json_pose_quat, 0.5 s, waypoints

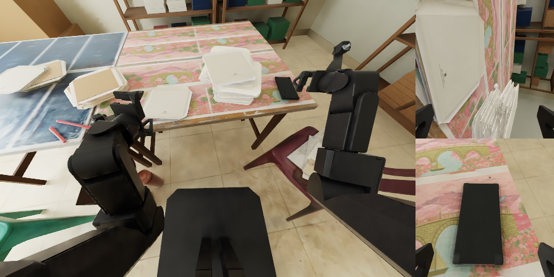R 635 -385 99, 82 -5 -56, -6 -100 0, 99. L 503 234 113, 93 -10 -35, 35 -5 94, 99. Base. Camera 218 24 405, 48 0 -88, -2 -100 -1
{"right": {"position": [0.635, -0.385, 0.099], "rotation": [0.015, 0.884, -0.026, 0.467], "gripper": 0.099}, "left": {"position": [0.503, 0.234, 0.113], "rotation": [0.422, 0.615, 0.545, 0.384], "gripper": 0.099}, "base": [0.000, 0.000, 0.000]}

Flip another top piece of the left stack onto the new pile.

{"right": {"rotation": [0.011, 0.888, -0.024, 0.460], "gripper": 0.100}, "left": {"position": [0.505, 0.233, 0.116], "gripper": 0.100}}
